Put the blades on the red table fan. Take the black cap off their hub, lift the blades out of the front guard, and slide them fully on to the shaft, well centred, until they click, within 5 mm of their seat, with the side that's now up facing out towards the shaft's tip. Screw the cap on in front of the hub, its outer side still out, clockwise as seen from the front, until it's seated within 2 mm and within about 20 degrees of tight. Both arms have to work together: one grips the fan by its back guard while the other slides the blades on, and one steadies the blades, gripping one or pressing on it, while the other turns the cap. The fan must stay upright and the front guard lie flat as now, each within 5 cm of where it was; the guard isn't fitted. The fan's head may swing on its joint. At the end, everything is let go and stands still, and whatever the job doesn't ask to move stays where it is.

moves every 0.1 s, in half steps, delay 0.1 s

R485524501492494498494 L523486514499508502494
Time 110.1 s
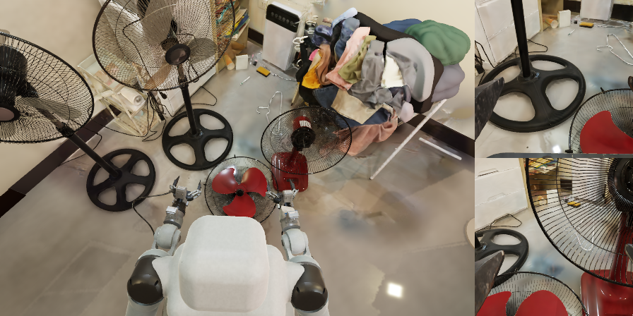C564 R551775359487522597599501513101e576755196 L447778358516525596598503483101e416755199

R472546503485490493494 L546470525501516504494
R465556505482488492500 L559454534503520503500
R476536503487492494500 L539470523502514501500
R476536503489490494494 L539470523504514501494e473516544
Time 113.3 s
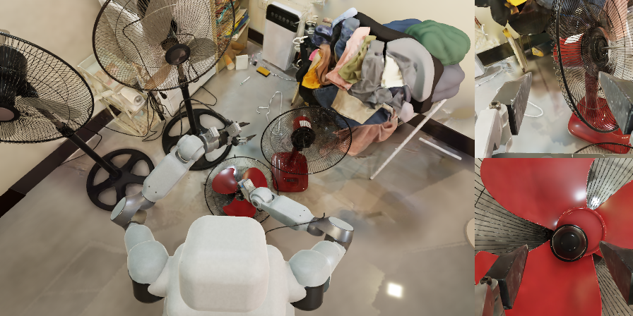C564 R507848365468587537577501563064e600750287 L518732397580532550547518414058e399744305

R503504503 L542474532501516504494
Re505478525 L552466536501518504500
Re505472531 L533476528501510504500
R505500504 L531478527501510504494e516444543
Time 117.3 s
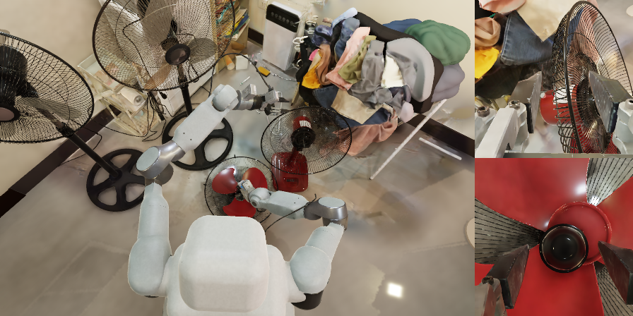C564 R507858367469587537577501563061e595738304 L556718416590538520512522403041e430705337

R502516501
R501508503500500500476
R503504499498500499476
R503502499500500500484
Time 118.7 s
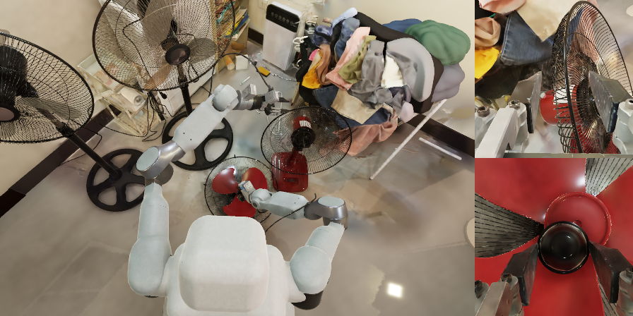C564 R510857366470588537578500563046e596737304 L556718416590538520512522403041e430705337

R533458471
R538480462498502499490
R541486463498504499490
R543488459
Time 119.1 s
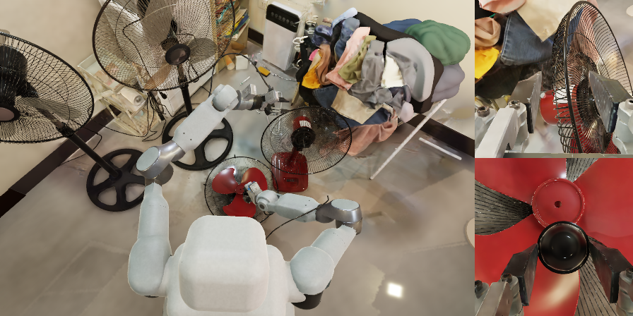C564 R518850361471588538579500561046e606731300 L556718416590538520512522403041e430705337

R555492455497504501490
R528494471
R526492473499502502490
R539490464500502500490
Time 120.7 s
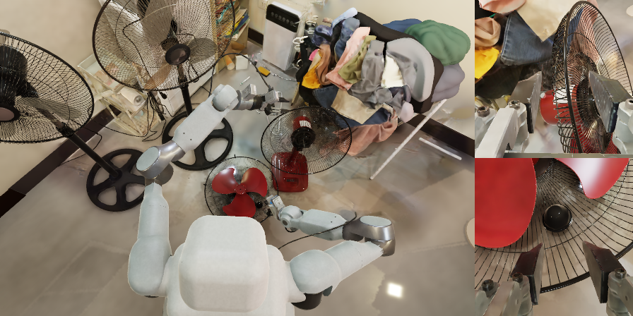C564 R544847342474589538583500556036e623720282 L556718416590538520512522403041e430705337

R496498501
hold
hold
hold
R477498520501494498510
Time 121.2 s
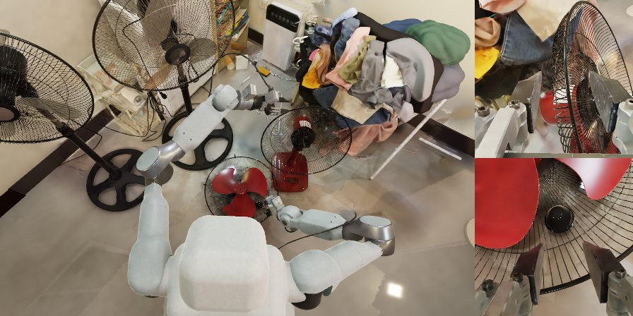C564 R544847342474589538583501556036e622720283 L556718416590538520512522403041e430705337

R455498540503486499510
R453496548504486501508
R462498547503486499514
R457500549501484498512
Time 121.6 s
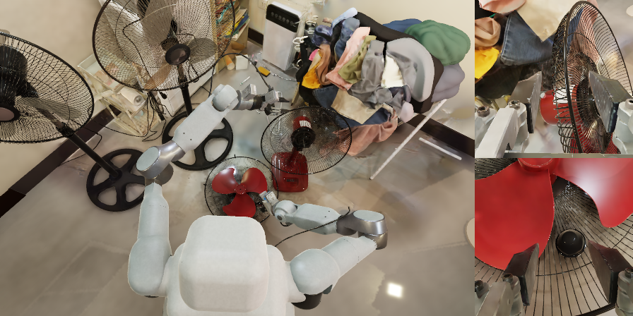C564 R535847349470588536577500563047e619722289 L556718416590538520512522403041e430705337

R459498548502486501508
R461498548503488499514
R457500547501486498512
R457496547503486499508
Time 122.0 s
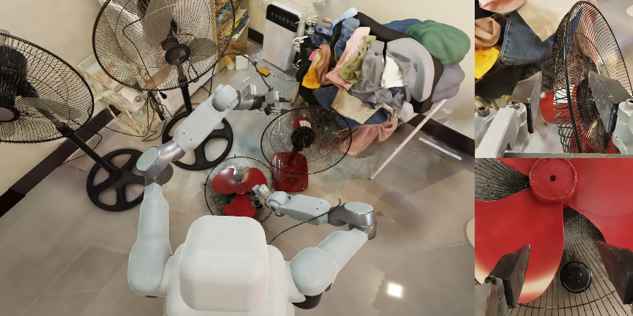C564 R524846357466588533570500571063e612724297 L556718416590538520512522403041e430705337

R463498549503486499513
R462502545501486498512
R468502542503488499508
R484502529501494498500
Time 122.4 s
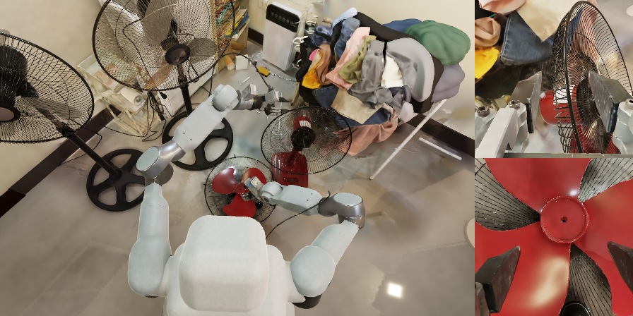C564 R514846366463588530562499579078e605725305 L556718416590538520512522403041e430705337

R492512518
R489520515501498498500
R489522513e476500522
R495520509e479496520
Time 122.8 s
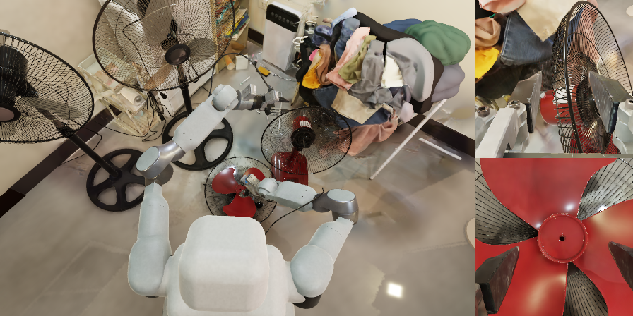C564 R510848370462588530560499580079e600726309 L556718416590538520512522403041e430705337

R499514510
R498512512500498500500
R497512510
R499512508
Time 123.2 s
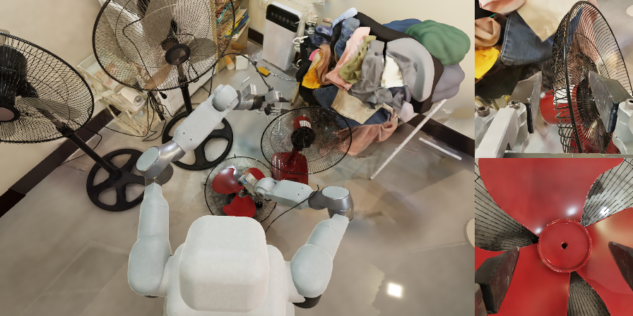C564 R509850372462588529559499581079e597726311 L556718416590538520512522403041e430705337

R496512507
R499508504
R504504501
R504502501
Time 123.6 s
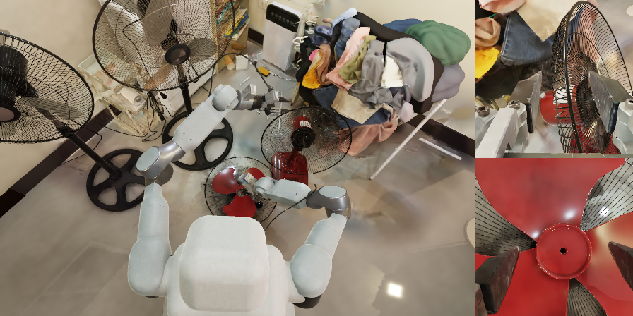C564 R507852373462588529558499581079e595728312 L556718416590538520512522403041e430705337

R504502501
R504502501
R504502499
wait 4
R502524501 L520508504500500500493
R499540502 L537516508500500500493
R503534499 L532514504499500502495
R502524501 L523512505499500502495
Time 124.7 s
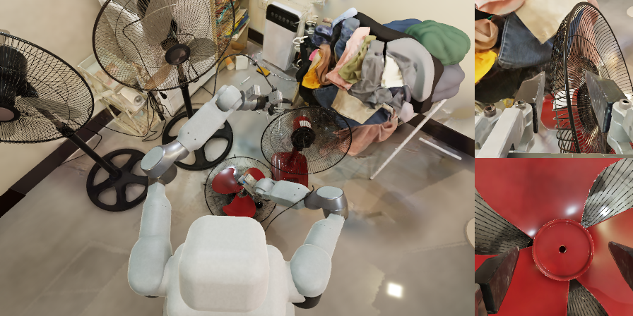C564 R508856373462588529559499581079e593730312 L560719417591538520512522403035e434705337

R501522504 L522512509
R498522499 L525514506
R500514500 L515508505
R499510502 L509506505
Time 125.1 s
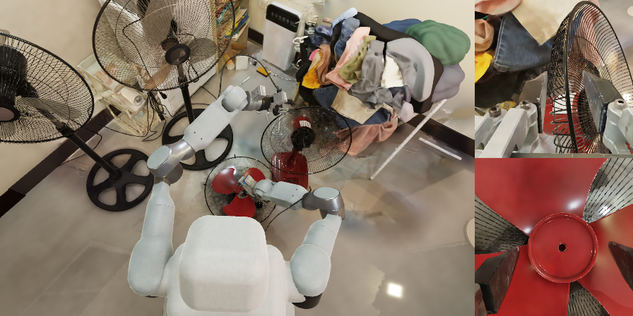C564 R508861373462588529559499581079e591732312 L564721418590538520512522403031e438705338

R497510501 L511506504e508486502
R497512501 L516508501e510486503
R498512499 L514508502
R497510501 L514506502
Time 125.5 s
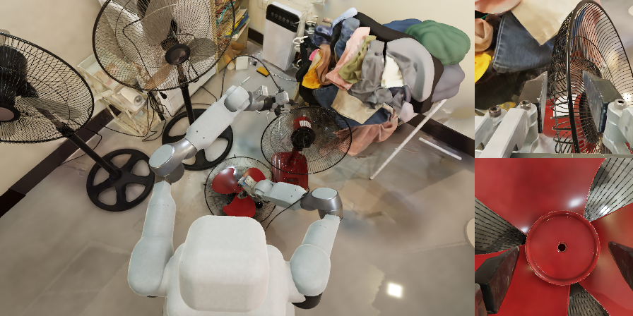C564 R508863373462588529559499581079e590733312 L567722419590538520512522403031e440703338

R500508500 L511504504
R499504502501500498471 L506504502500500500469
R497502501501500498471 L502502501500500500469
R496500499500500500480 L501502498500500500481
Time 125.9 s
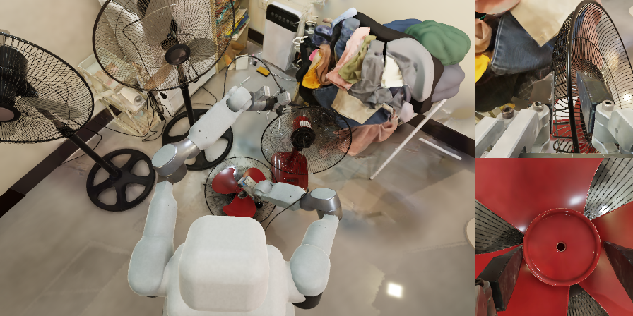C564 R508864373462588529559498581067e589734312 L568723419590538520512522403013e442703338

R500500500500500500488 L500500500500500500493
R500500500500500500488 L499500502500500500493
R500500500500500500488 L499500502500500500493
L499500502
hold
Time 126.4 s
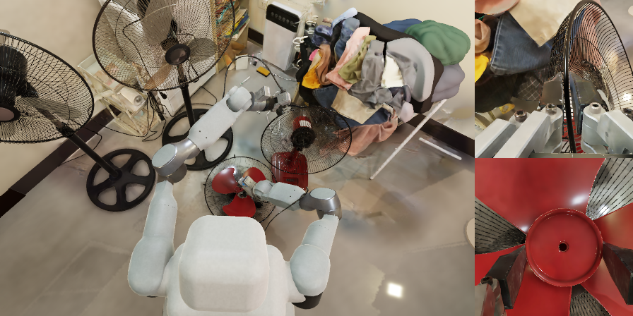C564 R508864373462588529559498581063e589733312 L569723419590538520512522403007e442703338

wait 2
R500462500
R500424500
R494402500
R488400492503500503490
R495410469506504506490
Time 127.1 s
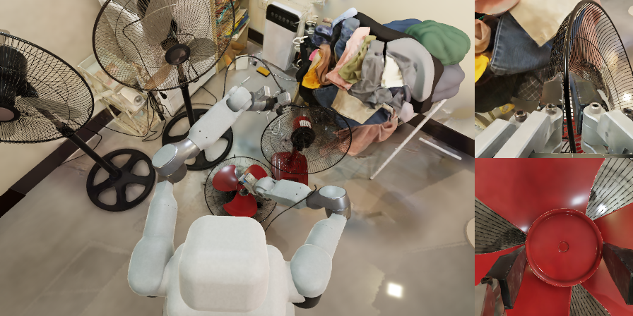C564 R510851373463588530559497580063e596727311 L569723419590538520512522403007e442703338

R498414453510506507490
R502422427512508508490
R502422416515510511490
R504428404515512511490
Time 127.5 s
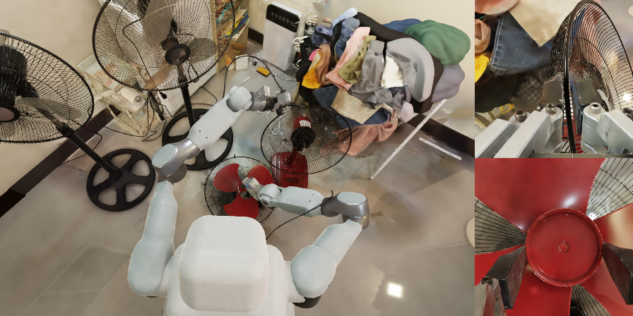C564 R513835364463584540565492576063e609721303 L569723419590538520512522403007e442703338

R504428403515512511490
R508430410517512512490
R515432421517514512490e547494420
R521434435517514512490e542492423
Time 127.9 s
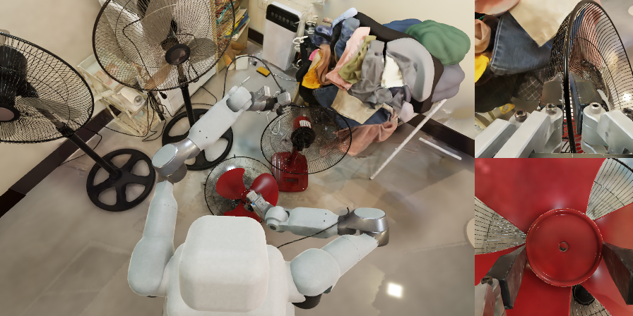C564 R517821348463575555573487567063e620718288 L569723419590538520512522403007e442703338

R527432450517516512490
R537434470519516512490
R543440478519516512490
R553442498522520511490
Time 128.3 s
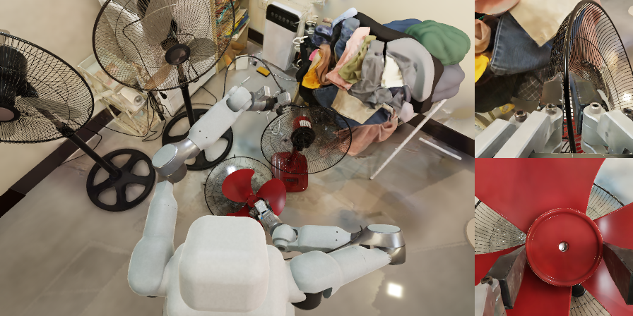C564 R524807340464562570581484556063e628715274 L569723419590538520512522403007e442703338

R556442510522520511490
R565444527524520512490
R571446540525520512490
R566456542522518509490
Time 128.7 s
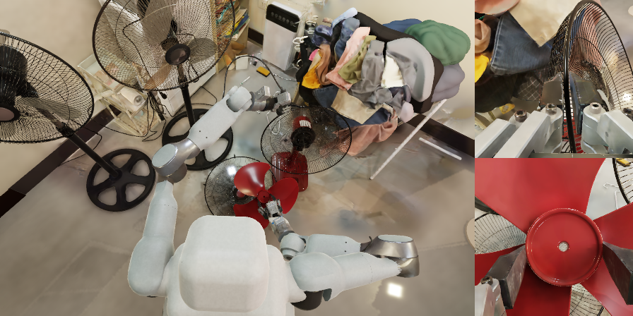C564 R537794344471546584590483540063e631710266 L569723419590538520512522403007e442703338

R558462542518516508490
R552462540518516508490e504496480
R534478526511510504490e503502484
R534480526510510503490
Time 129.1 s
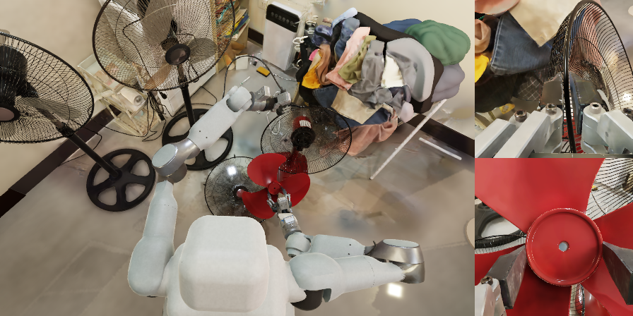C564 R548787351478533592595484528063e633707262 L569723419590538520512522403007e442703338

R545466536515512507490
R554460541518514508490
R534476526511510504490
R534476526511510504490
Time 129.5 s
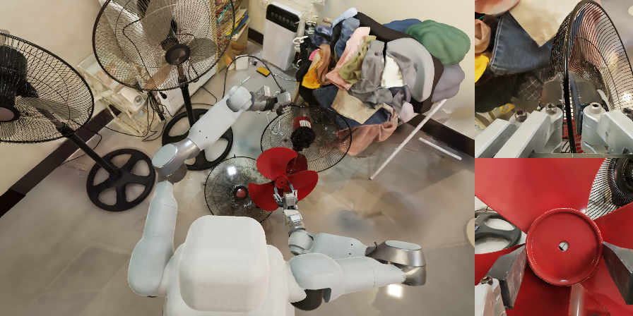C564 R556781357485523596597486519063e633707261 L569723419590538520512522403007e442703338

R543464535517512507490
R552460542520514509490
R531476527511508504490
R531476527511508504490
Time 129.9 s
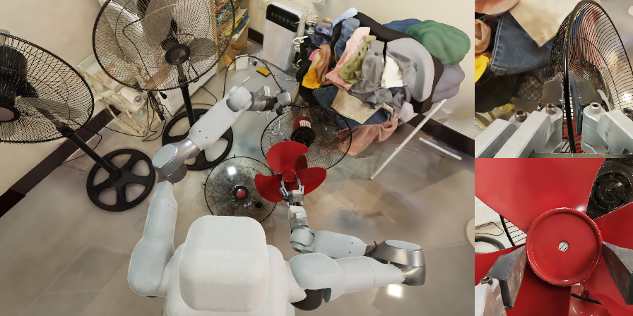C564 R564775363492513599599489509063e633707261 L569723419590538520512522403007e442703338

R543464535517512507490
R554458542519516506490
R531474527511510504490e498514493
R529476528511508504490e498516493
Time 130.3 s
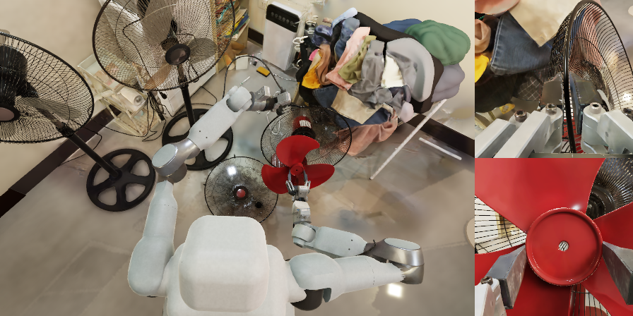C564 R573770369500503600600493500063e632709262 L569723419590538520512522403007e442703338

R540472538515512507490
R543468541515512507490
R532478544511508504490
R523486545508506502490
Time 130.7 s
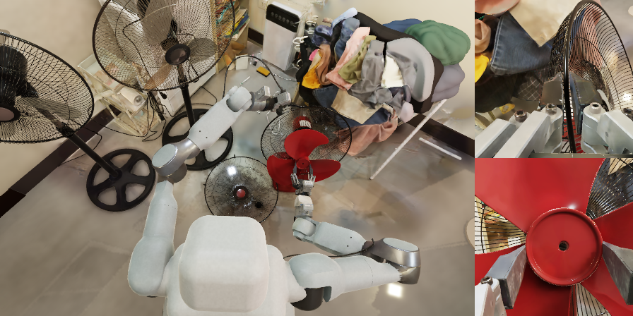C564 R580765376507495600600497493063e632711262 L569723419590538520512522403007e442703338

R517488543506504502490
R510488526e496518494
R505492523e497520491
R503500522
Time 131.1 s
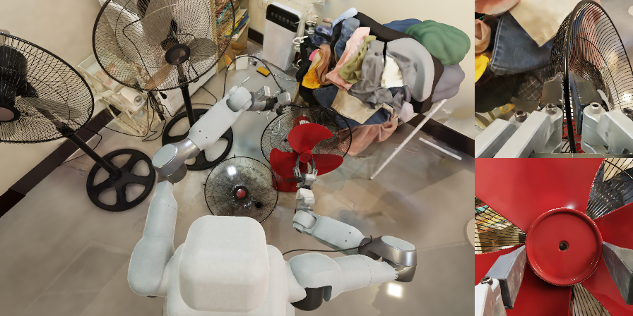C564 R583763383509492599600498491063e631714264 L569723419590538520512522403007e442703338

R503498524
R502498520
R503496518
R503496518
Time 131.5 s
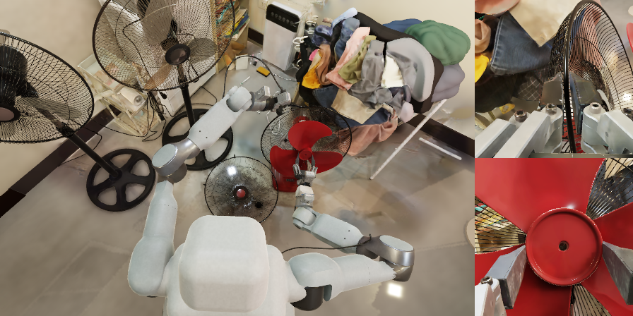C564 R583764386509492599600499491063e630716264 L569723419590538520512522403007e442703338

R503496518e496518494
R501496517e495520490
R503498509
R503498505
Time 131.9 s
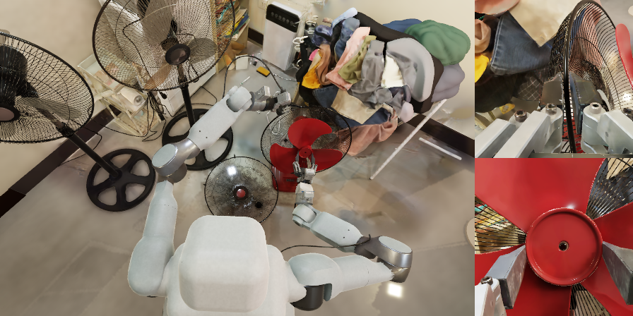C564 R583764389509492599600498491063e629719263 L569723419590538520512522403007e442703338

hold
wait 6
R499504508502500501490
R499510516
R502510520
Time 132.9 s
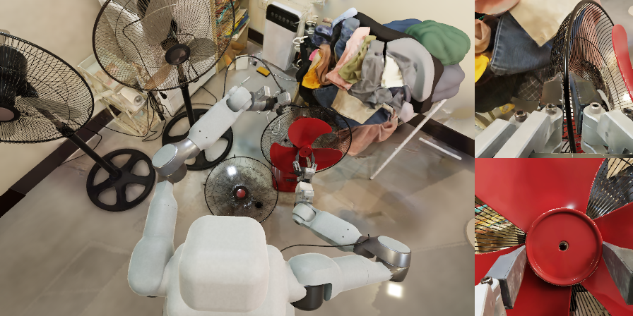C564 R583765391509492599600499491063e629720264 L569723419590538520512522403007e442703338

R504506520
R504504520e490524497
R504504520e490526493
R507506517
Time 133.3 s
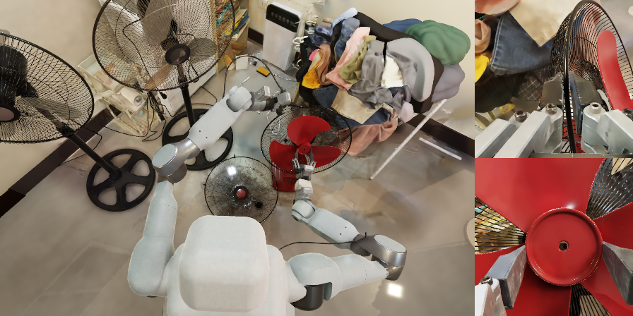C564 R583766395509491599600499491063e627723265 L569723419590538520512522403007e442703338

R507506519
R503506518
R503504516
R502504513e492522493
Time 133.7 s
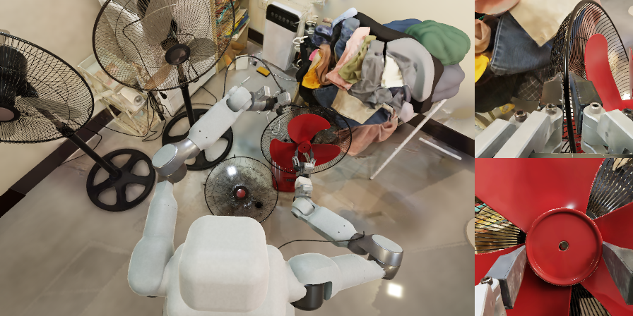C564 R584768398509491599600499490063e626726265 L569723419590538520512522403007e442703338

R502504513e490524491
R503506511 L501500496
R503508511 L504500495
R504506508 L504500493
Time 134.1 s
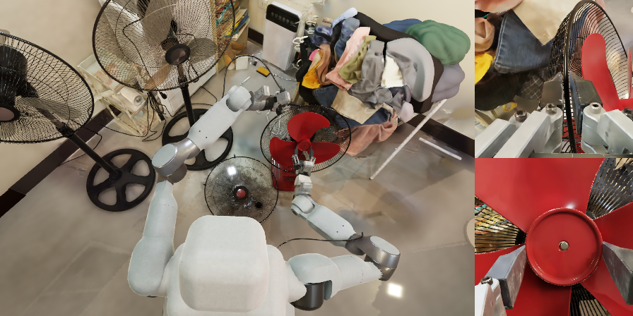C564 R584768401509490599600499491063e625729264 L568723420590538521513522403007e442703338

R503506503 L505500491
R504506501 L506500489
R504506501 L505500491
R504506501 L505500491
R504506501 L507500490
R504506501 L507500490
R504506501 L505500491
R504506501 L505500491
R504506501 L507500492
R504506501 L507500492
R504506501 L505500491
R504506501 L505500491
R504506501 L508500488
R503508503 L509500486
R505508504 L510500482
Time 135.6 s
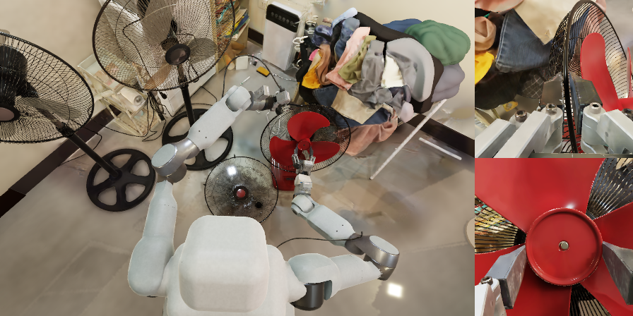C564 R584768401509490599600499491063e624730265 L567723421590538521513522403007e442703338

R505510504 L512500481
R503510503e493518489 L515498480
R503508503e492520487 L513498479
R503510503 L513498479
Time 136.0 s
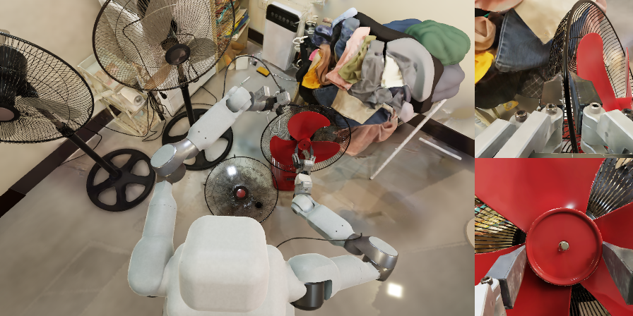C564 R584768402509490599600499491063e624731264 L568723420590539522514523404007e441703338

R503510503 L515500480e497490501
R503510503 L515500480e497490501
R502510501 L515500480
R502510501 L515498480
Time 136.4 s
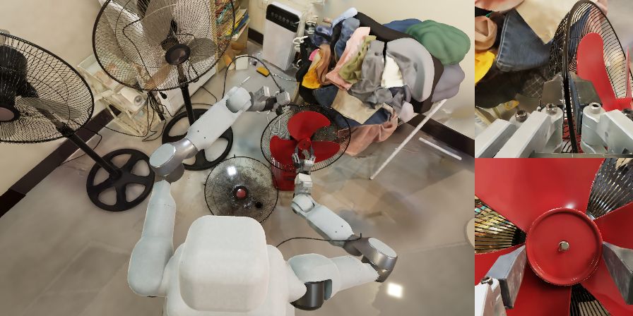C564 R584768402509490599600499491063e623732263 L567723420590538523515523404007e440702338

R502510501 L515498480
R502510501 L515500480
R502510501 L515498480
R502510501 L515498480
R502510501 L515498480
R502510501 L515498480
R502510501 L515498480
R502510501 L515498480
R502510501 L515498480
R502510501 L515498480
R502504501 L507500490
R500500500 L500500500
R500500500500500500516 L501500498498504499521
R500500500500500500516 L503500497500500500521
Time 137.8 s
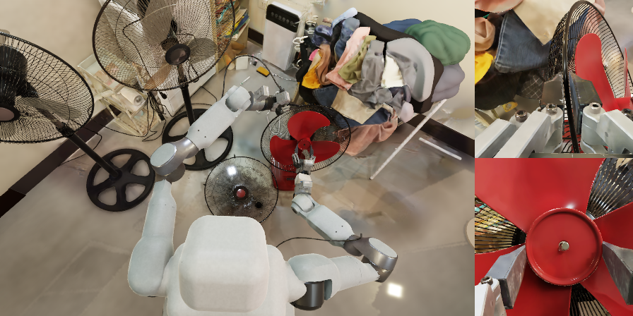C564 R584768402509490599600499491064e623732263 L567723420590538520513522403008e441702338

R500502500500500500512 L502502501500500500517
L496502507500498500505
L492504512
L494502511
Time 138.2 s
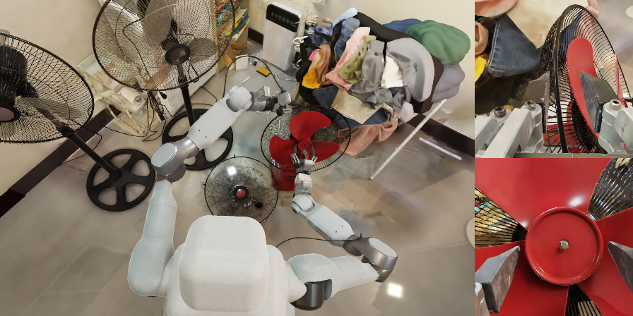C564 R584768402509490599600499491077e623732263 L569723418591538519511522403027e442701338

L495502509
R498490472 L472494502
R497478444 L452482493
R493484451e512486462 L460480493
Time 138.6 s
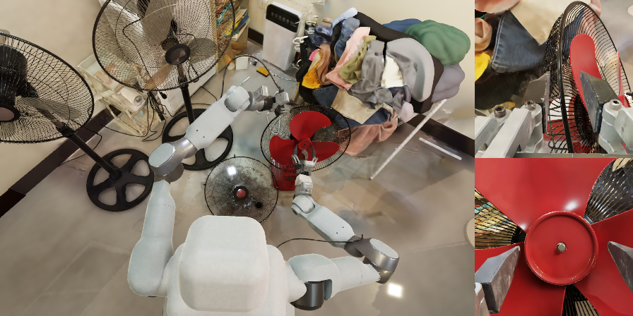C564 R585767399510490599599499490077e624731262 L565722419590538520512522403027e438702338

R485496455494498498500e510488461 L473486481497498497500
R486500447490498497500 L470490469493494496500
R476518452480496496500 L471510459488486492500
R467538464470496495500 L486524445483482488500
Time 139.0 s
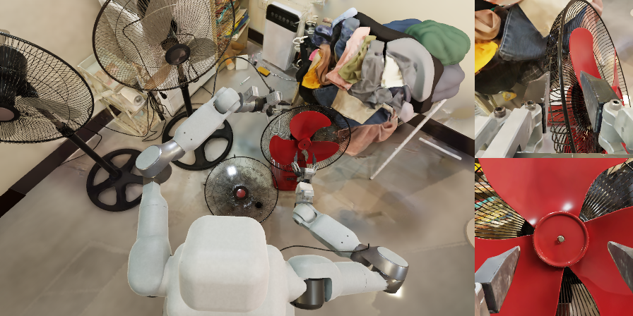C564 R584766390509493599600497491077e627727255 L557721417590538522516519403027e429703337

R461548471466494493500 L497536430477482486500
R460552474467494491500 L497536432478480484500e452562468
R459552476467494491500 L496536434478480484500e454556466
R460552474465494491500 L495542431476480488500
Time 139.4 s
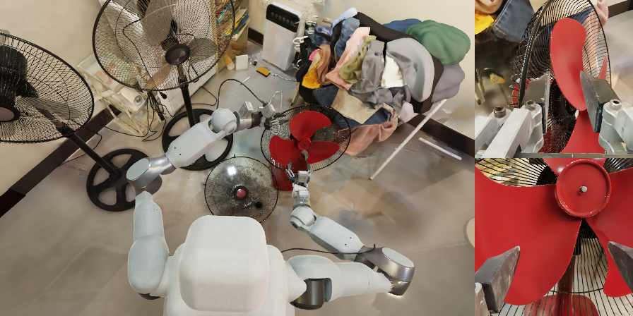C564 R576778383506520598599489496077e629722254 L554728406588533534536499407027e417718330

R462550475465494491496 L497540432477480486500
R461550477467494491500e494516504 L496534434478478484500
R461550479467494491500e489524509 L499520458486488491500e479518481
R461550477466494493500 L503500478e480476504
